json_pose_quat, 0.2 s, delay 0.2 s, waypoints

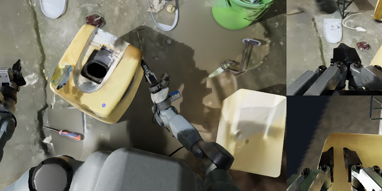R 500 118 287, 66 61 43, 32 29 -90, 15. L 337 568 433, 88 24 -42, 26 -97 0, 0. Camera 104 17 1443, 20 5 -98, 23 -97 0
{"right": {"position": [0.500, 0.118, 0.287], "rotation": [0.775, -0.489, 0.214, -0.339], "gripper": 0.015}, "left": {"position": [0.337, 0.568, 0.433], "rotation": [0.070, -0.834, -0.112, -0.535], "gripper": 0.000}}

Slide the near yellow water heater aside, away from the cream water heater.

{"right": {"position": [0.501, 0.116, 0.283], "rotation": [0.770, -0.488, 0.221, -0.347]}, "left": {"rotation": [0.070, -0.836, -0.116, -0.532]}}
